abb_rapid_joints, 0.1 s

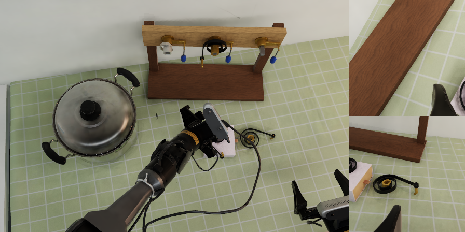R joints 7 -1 1 -6 23 2, 172 -289 153, 94 5 -34, 9 -99 8, 100. L joints -45 108 -71 -5 9 38, 370 -64 122, 51 -54 -67, -86 -39 -34, 35. Camera 95 74 987, 33 -5 -94, -15 -99 0
T_ROB_R: MoveAbsJ [6.6,-1.2,0.6,-6.1,23.4,2.4], vmax, fine, tool0;
T_ROB_R: g_MoveTo 100.4;
T_ROB_L: MoveAbsJ [-44.8,107.7,-71.4,-5.4,8.6,37.7], vmax, fine, tool0;
T_ROB_L: g_MoveTo 34.6;

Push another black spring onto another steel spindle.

T_ROB_L: MoveAbsJ [-45.4,108.3,-72.7,-10.4,14.5,34.6], vmax, fine, tool0;
T_ROB_L: g_MoveTo 33.9;
